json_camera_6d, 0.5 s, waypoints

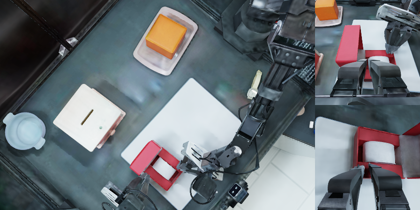R 74 196 775, -61 41 68, -73 -62 -28, 2. L -35 206 704, 54 -60 59, 77 63 -6, 0. Camera 848, 0 -10 -100
{"right": {"position": [0.074, 0.196, 0.775], "rotation": [-0.308, 0.666, -0.680, -0.733, -0.622, -0.277], "gripper": 0.002}, "left": {"position": [-0.035, 0.206, 0.704], "rotation": [0.330, -0.489, -0.808, 0.774, 0.630, -0.064], "gripper": 0.000}}

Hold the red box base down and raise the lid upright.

{"right": {"position": [0.077, 0.191, 0.784], "rotation": [-0.321, 0.678, -0.661, -0.736, -0.618, -0.275], "gripper": 0.017}, "left": {"position": [-0.036, 0.205, 0.702], "rotation": [0.325, -0.488, -0.810, 0.781, 0.622, -0.062], "gripper": 0.000}}
